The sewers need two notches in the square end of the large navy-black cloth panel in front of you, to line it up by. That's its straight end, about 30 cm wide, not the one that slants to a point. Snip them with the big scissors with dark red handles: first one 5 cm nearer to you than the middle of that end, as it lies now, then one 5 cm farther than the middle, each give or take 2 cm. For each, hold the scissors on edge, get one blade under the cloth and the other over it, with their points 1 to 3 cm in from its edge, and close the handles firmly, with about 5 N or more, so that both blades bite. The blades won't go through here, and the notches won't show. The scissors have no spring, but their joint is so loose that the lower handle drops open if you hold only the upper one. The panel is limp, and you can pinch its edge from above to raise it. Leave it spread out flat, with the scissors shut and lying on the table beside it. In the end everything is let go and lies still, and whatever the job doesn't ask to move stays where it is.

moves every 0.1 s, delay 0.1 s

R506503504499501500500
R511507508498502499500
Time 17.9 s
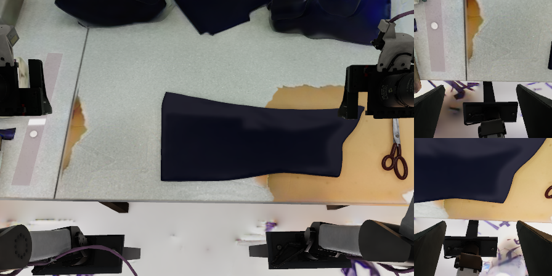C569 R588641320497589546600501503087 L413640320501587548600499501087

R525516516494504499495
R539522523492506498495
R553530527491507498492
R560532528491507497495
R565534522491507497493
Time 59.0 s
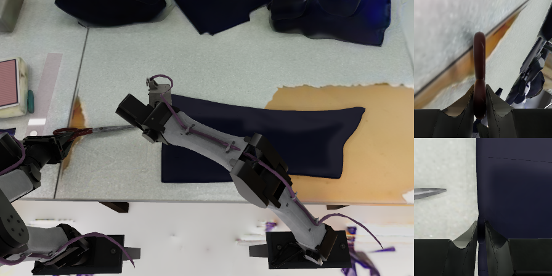C569 R474710335497586552600501504009 L406708332510560579497420560012

R502503499 L502499496
R502502500 L501499497
R501502500 L501499497
L501499498
L501499499
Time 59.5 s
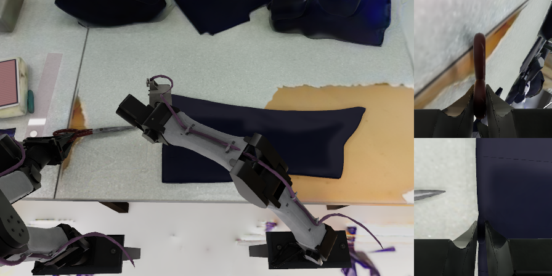C569 R475710334497586552600501504009 L407708331510560580497420560012

hold
hold
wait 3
R500500500501500500520 L501499500500501500517
R500500500501500500520 L501499500500501500517
R501500500500500500516 L500499501500500500514
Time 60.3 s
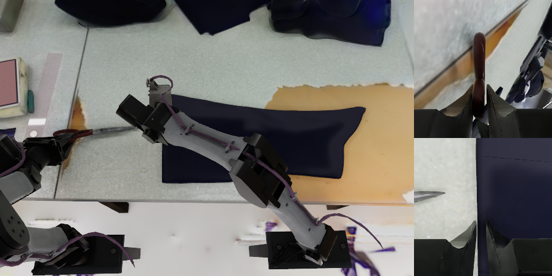C569 R475711335497586552600500504027 L407708331511560580497420560028

L499499501
hold
L498499501
hold
L499500501500500500512
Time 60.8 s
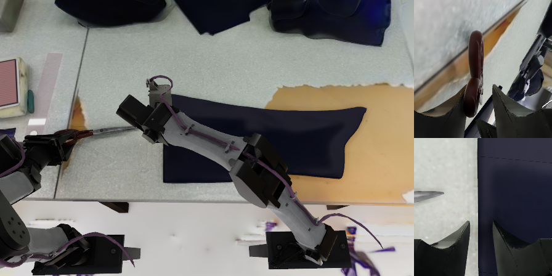C569 R475711335498585552600500505028 L407707331511559580497420560028

L498500501500500500512
L499500501500500500507
hold
hold
hold
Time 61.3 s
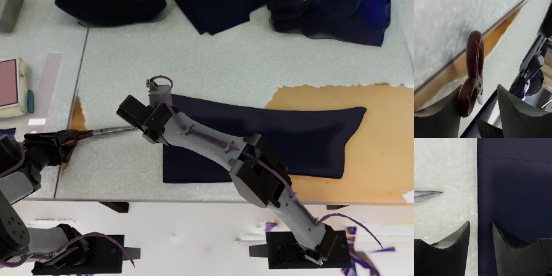C569 R475711335498586552600500505028 L407707331511559580497420560040

R499494497 L498497497
R499489494 L497494493
R508475490 L496486487
R517461486 L496479482502501502500
R534445484 L497466482503501503500
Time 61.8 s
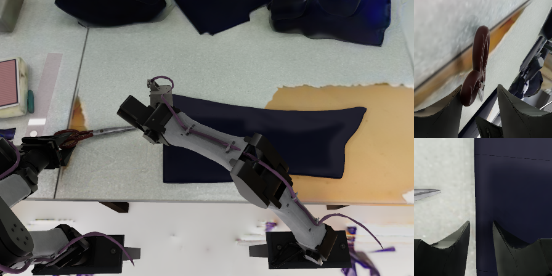C569 R478709332500586550600498504028 L406705326511562578494422562040

R544434486502500504500 L498456485504502503500
R552430486504500505500 L496439492505503504500
R557433488504500505500 L494428498506503505500
R548449489504499504500 L494435502507503505500
R536463490503498503500 L495449502506502505500
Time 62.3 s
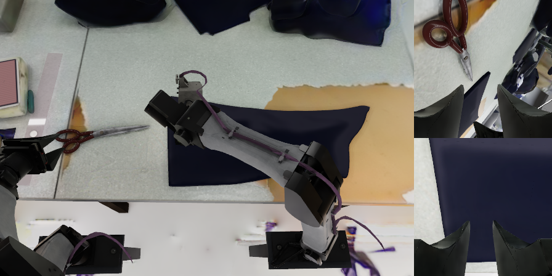C569 R500689325500586551600499502028 L406684320511561578494422562040

R519477494502497502500 L497473501503502503500
R507484499501498501500 L497487502502501502500
R502486501 L497493502
R501486502502499502500 L498495502
R499486503502499503500 L498495502
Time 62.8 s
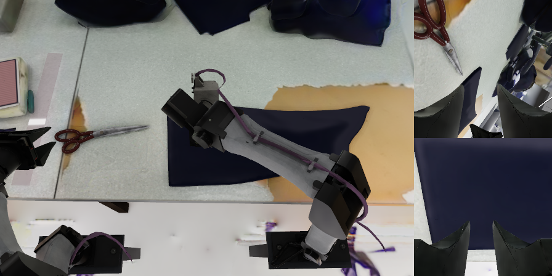C569 R505687323500586550600498503028 L406678320511560579495421561040

R499486503502499503500 L498494502
R499486503502499503500 L499495502
R499487503502499503500 L499498501
R498489503502499502500
R498493502
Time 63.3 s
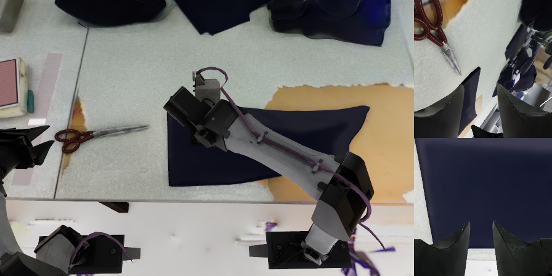C569 R506685323498586551600500504028 L405677320511559580497420560040

R497496502
R498497501
R498498501
hold
hold
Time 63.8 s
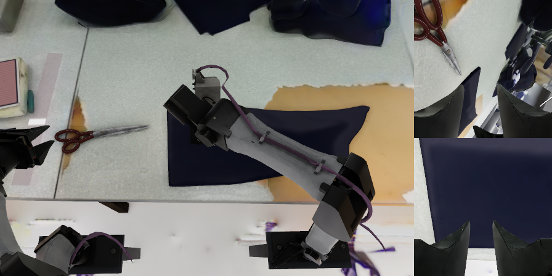C569 R505684324497586552600501505028 L405677320511559580497420560040

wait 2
R491506502
R482513505
R465528511
R450546513498499498500
R443557513498499497506
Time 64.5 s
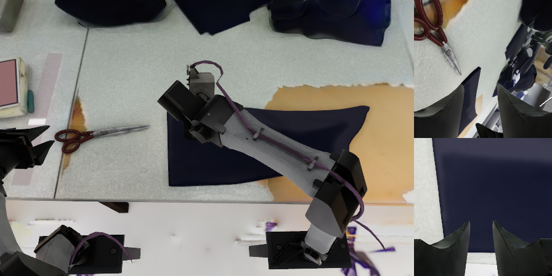C569 R496686328495585553600503506028 L405677320511559580497420560040

R443558512499500497506
R458554510
R472552507
R488546502
R495542500
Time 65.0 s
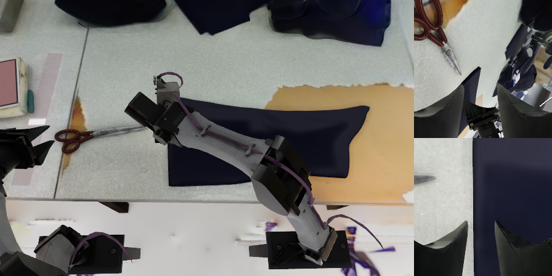C569 R480704332494585552600503508033 L405677320511559580497420560040

R499536497499502497500
R504537493498501495500
R506537492497501494500
R507534491497501494500
R507531491497501494500
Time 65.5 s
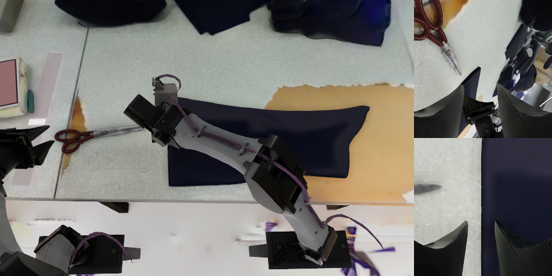C569 R478706333492584554600505507033 L405677320511559580497420560040

R506530492497501495500
R506529492497501495500
R506529492497501495500
R506525492498501495500
R503515495499501497500
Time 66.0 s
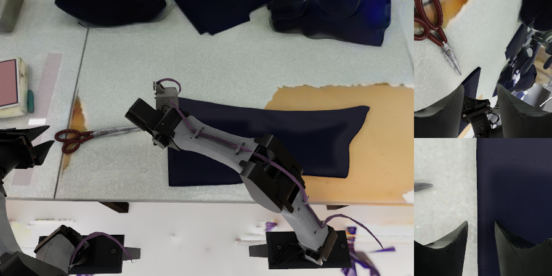C569 R479711332495585553600502507033 L405677320511559580497420560040

R503510496
R502510496
R502510496
R502509496
R502509496497499499467
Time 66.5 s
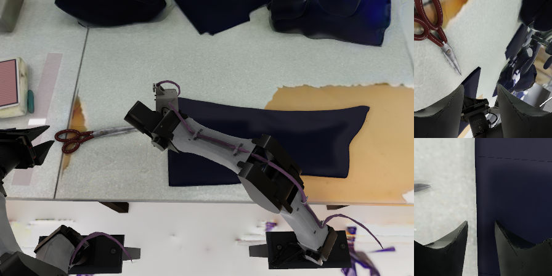C569 R479711332496584554600502506033 L405677320511559580497420560040

R502509496497499499467
R500509495496499500483
R504509495496499498492
R504509495496499498492
R503509496496499499492
R503509496496499499492
R504509495496499498492
R503504497496499498492
R502499498497499498492
R496492503497500499492
